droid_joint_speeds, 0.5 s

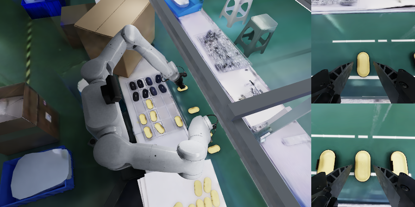R joints 4 -63 -44 -80 147 14 -35, 537 -143 27, 39 0 -92, 1 -100 0, 54. L joints -9 -45 46 -90 -132 12 30, 533 255 54, 51 2 -86, 1 -100 -1, 53. Camera 96 -401 1087, 16 48 -86, 95 -32 0

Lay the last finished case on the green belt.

[0.13, 0.05, 0.02, -0.10, 0.05, 0.07, -0.07, 0.00, 0.00, 0.00, 0.00, 0.00, 0.00, 0.00, 0.00, 0.36]
